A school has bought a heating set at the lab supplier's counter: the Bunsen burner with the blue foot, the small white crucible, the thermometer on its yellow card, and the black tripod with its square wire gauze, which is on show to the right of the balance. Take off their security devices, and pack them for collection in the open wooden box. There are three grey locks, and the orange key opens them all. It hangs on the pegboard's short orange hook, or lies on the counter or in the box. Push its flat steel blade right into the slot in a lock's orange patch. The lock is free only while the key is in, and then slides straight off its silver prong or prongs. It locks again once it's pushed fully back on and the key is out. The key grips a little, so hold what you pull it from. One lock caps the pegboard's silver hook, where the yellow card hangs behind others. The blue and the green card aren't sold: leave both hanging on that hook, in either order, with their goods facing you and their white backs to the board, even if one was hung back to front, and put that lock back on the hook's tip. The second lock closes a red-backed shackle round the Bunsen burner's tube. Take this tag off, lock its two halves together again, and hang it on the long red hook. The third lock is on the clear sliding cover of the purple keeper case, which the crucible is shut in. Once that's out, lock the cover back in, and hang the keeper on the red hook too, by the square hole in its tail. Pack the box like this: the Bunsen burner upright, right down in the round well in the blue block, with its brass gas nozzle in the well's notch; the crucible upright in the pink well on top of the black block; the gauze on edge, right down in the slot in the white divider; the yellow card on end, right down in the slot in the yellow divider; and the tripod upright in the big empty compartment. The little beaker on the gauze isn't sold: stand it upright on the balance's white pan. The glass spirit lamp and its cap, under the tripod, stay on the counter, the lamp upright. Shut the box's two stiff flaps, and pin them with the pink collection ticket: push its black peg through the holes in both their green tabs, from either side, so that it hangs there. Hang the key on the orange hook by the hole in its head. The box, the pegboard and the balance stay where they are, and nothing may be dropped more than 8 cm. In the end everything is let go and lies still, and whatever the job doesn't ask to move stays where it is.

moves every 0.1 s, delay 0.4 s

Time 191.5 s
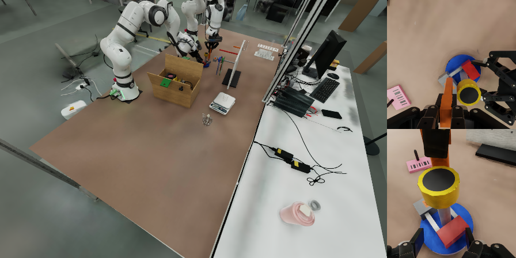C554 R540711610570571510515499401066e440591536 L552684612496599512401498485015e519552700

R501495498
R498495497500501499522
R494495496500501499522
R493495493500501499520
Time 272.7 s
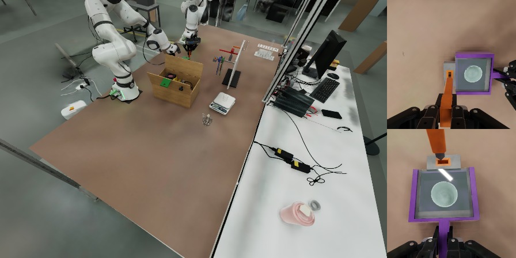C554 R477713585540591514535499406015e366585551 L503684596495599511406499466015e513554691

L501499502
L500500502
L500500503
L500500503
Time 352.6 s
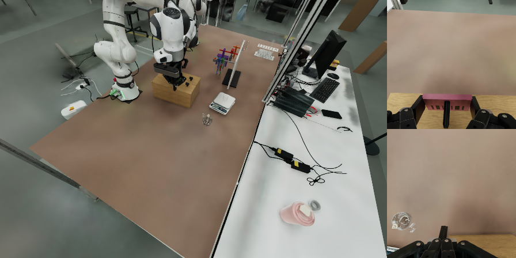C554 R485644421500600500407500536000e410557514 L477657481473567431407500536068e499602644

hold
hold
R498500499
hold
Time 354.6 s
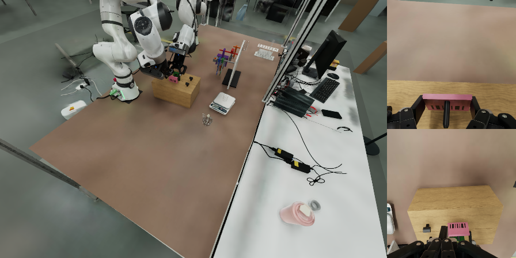C554 R469643450514588545407496536000e399557519 L475671483473568432407498536068e499606642

R501499512504501495500 L502504499
R504499507502501496500 L501504499
R505498505501501496500 L501504499
R505498504501501496500 L500502499
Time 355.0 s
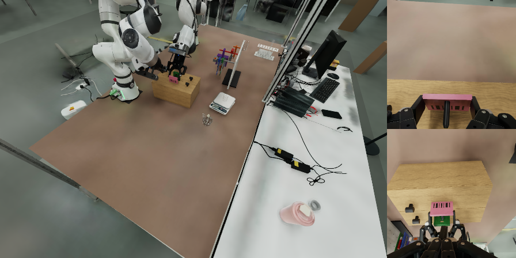C554 R463643462520577561407497535000e395557521 L476671483473568432407499535068e499606642

R505498503501501496500
R504499503
R502499502
hold
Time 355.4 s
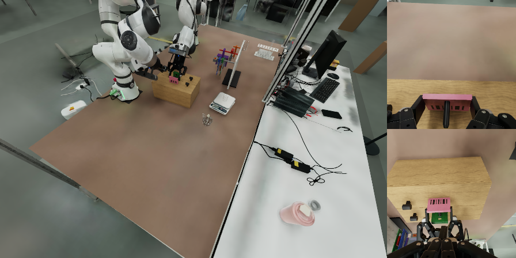C554 R462643464521575562406497535000e394557522 L476672483473567431407500536068e499606642

hold
hold
hold
hold
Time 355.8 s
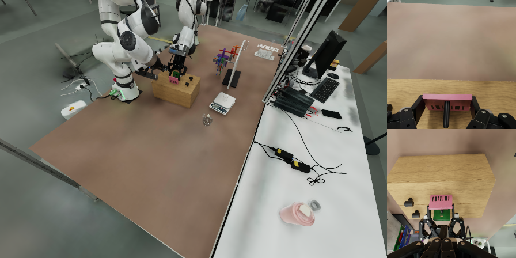C554 R464643465524574563407500536000e394558522 L476672483473567430407500536068e499606642

hold
L501497500
L502495501
L502495501
L502495501
L502496502
L502496502
L502497502
L501498502
L501499503
L500501503
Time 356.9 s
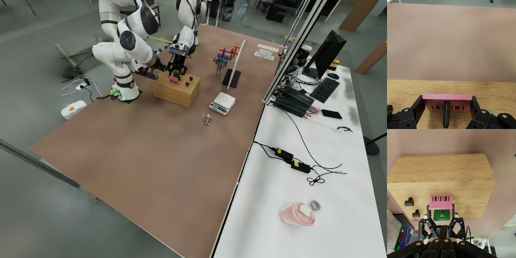C554 R464643465524574562407500536000e394558523 L476672483473566430407500535068e499606642

L500502503
L500502503
L500502502
hold
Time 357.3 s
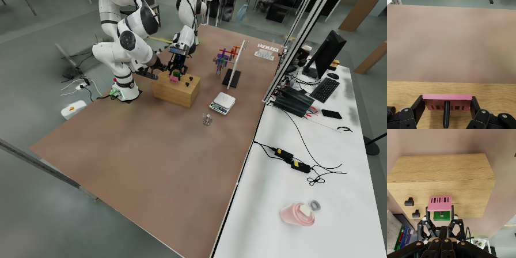C554 R464643465524574562407500536000e394558523 L477670483473566430407500535068e499606642

hold
hold
hold
hold
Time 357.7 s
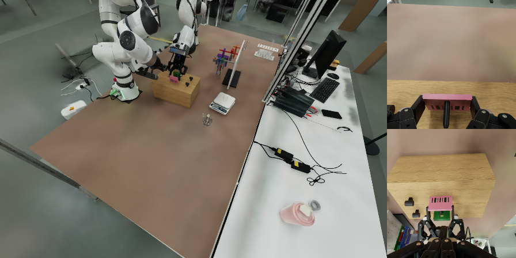C554 R464643465524574562407500536000e394558523 L477671483473566430407500536068e499605643

L501500502
L502501505
L503501507
L503500508
L504499508
L505499508
L505499509
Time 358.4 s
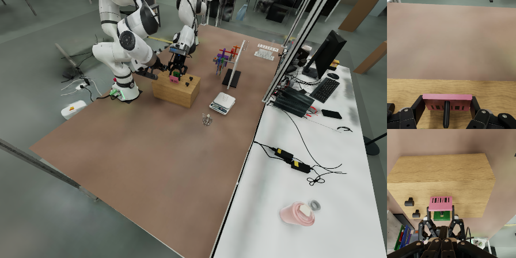C554 R463643465524574562407500536000e394558523 L477671484473567431407500536068e499604643

L505500509
L504500507
L503500504
L502500502
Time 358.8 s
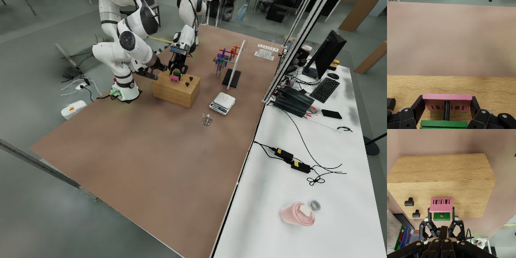C554 R463643465524574563407500536000e394558523 L477671486472567431407499536068e500602644

hold
hold
hold
hold
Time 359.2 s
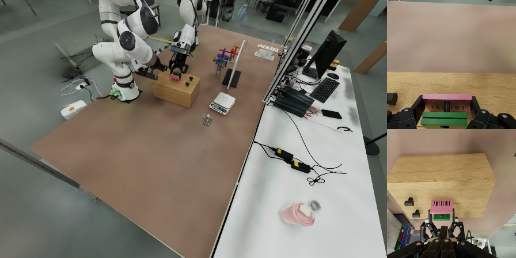C554 R463643465524574563407500536000e394558523 L478671488473567431407499537068e501599645

hold
hold
hold
hold
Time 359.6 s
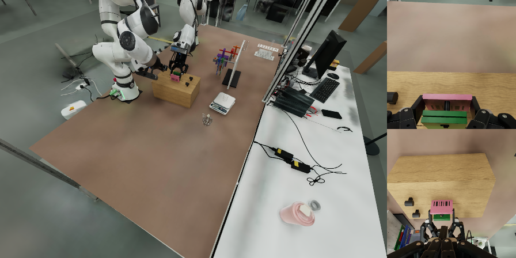C554 R463643465524574563407500536000e394558523 L478671488473567431407500536068e501599645

L502500502
L504500505
L505501508
L506501510
L506502510
L505502510
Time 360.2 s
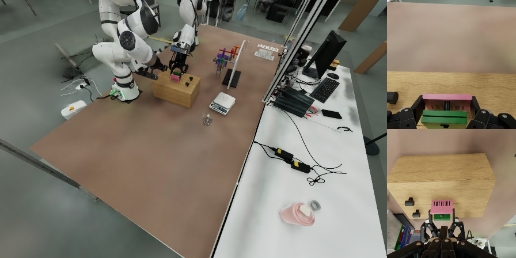C554 R464643465524574563407500536000e394558523 L478671488473566430407500536068e501598645

L504502507
L503502505
L503502503
L503502502
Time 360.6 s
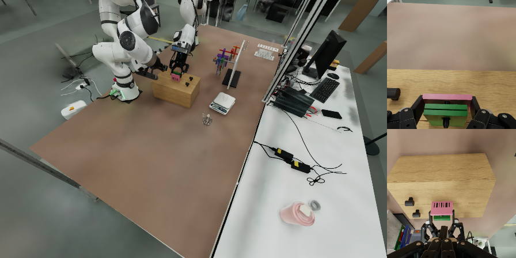C554 R464643465524574563407500536000e394558523 L479671490473566430407500536068e502597646

L503502501
L503502501
L502502501
L502502501
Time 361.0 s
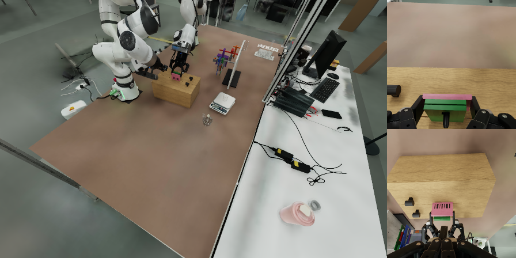C554 R464643465524574563407500536000e394558523 L480671491473566430407500536068e503595646

L501502500
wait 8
R500500499500500501540 L501501500500500500520
R500500499500500501540 L501501500500500500520
R500500499500500501540 L501501500500500500520
R499500500500500501540 L500499499500500500514
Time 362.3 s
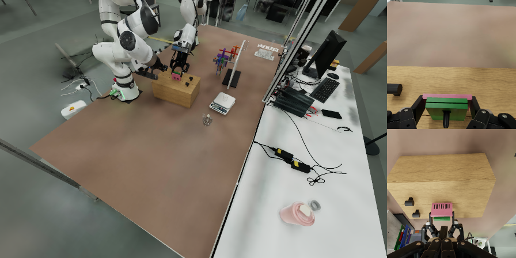C554 R464643465524574563407500536000e394558523 L480671492473566430407500536068e503595646

R499501500500500501540 L498495497499500500506
R499501500500500500540 L497493496
R499500500500501500540 L497493496
R500500500500501500540 L497494497
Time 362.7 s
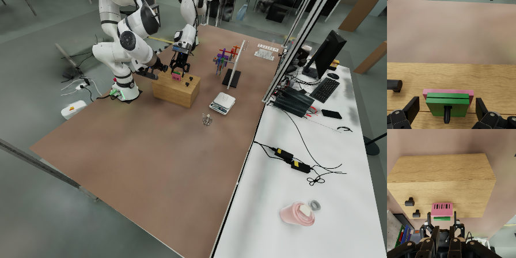C554 R464643465524574563407500536024e394558522 L481673493473567431407499535085e503595646

R500500500500501500533 L497495497
R500500500500500500525 L498497498
R500500500500500500516
R500500500500500500507
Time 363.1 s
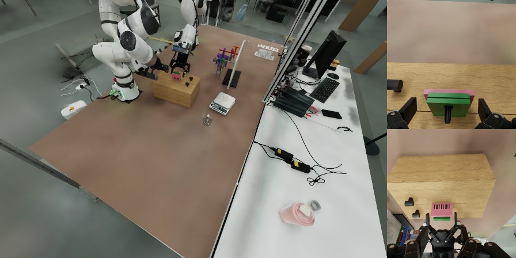C554 R464643465524574563407500536059e394558522 L481673492473567431407500535088e503595646

hold
hold
hold
hold
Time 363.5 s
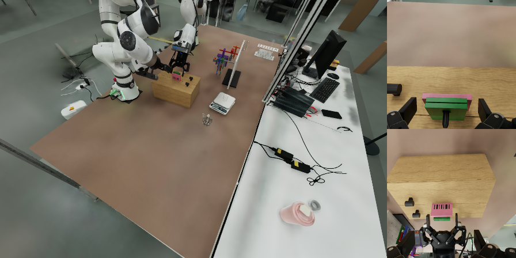C554 R464643465524574563407500536088e394558522 L480671492473566430407500536088e503595646

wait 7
L500492500
L500482500
L500468501
L499457503
L502450513
L505448523
L510446536503501500500
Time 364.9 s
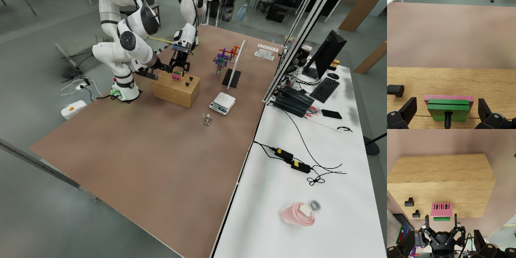C554 R464643465524574563407500536088e394558522 L481670491474566430406500535088e503594647

L514445548504501500500
L515445554504501500500
L516447558505502500500
L514455556505502500500
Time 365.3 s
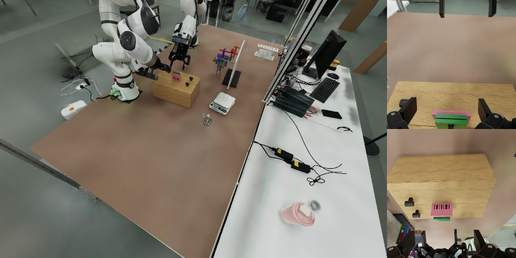C554 R464643465524574563407500536088e394558522 L481655491474564428406501535088e502588650

L513463552505502499500
L509475544504501499500
L506484536504501499500
L503494528504501500500
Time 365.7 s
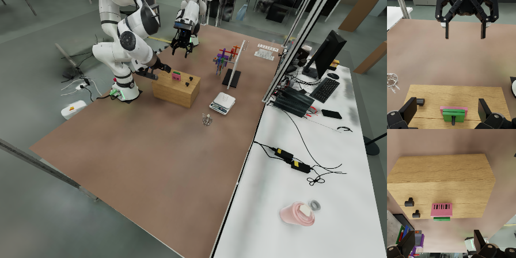C554 R464643465524574563407500536088e394558522 L485637499474564428406501535088e504575660

L501499521503501500500
L501502516503501500500
L500502513
L500501512
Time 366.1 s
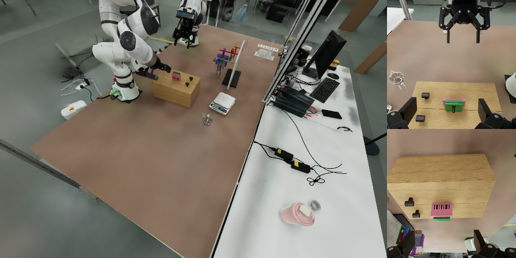C554 R464643465524574563407500536088e394558522 L488628508474565428406501535088e506566669

L500500511
L500499510
L500499508
L500499505
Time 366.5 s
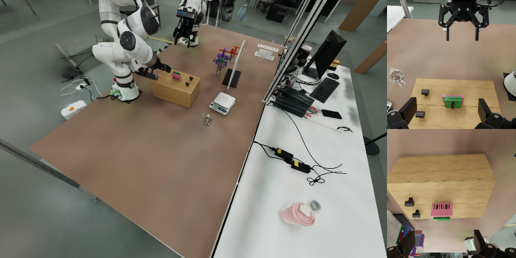C554 R464643465524574563407500536088e394558522 L488628510474566429406500535088e506565671

hold
hold
L498501498
L499501497
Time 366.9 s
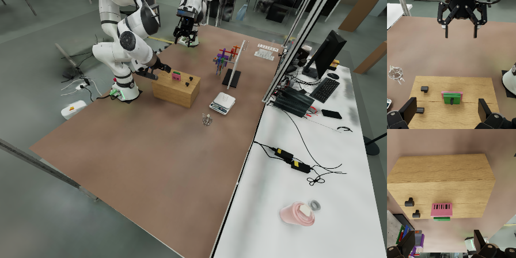C554 R464643465524574563407500536088e394558522 L489628512474567430406500535088e506564673

L500500497
L500500497
L501500497
L500500497
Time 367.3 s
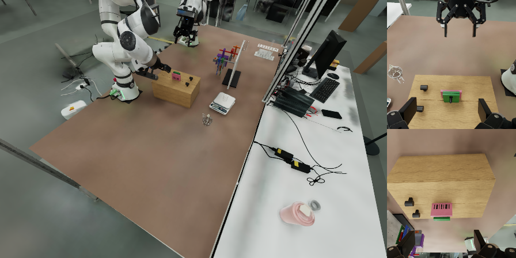C554 R464643465524574563407500536088e394558522 L488628513473567431407500536088e507563673

L500500497
L500500497
L500500497
L500500497
L500500497
L500500497
L500500497
L500500497
L500499497
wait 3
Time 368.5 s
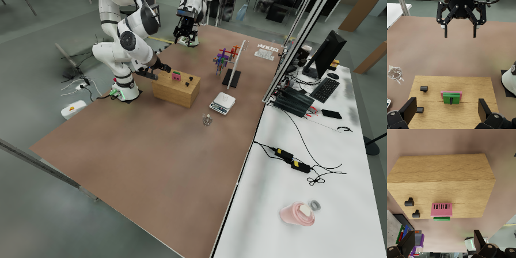C554 R464643465524574563407500536088e394558522 L488628512473567431407500536088e507564673

done
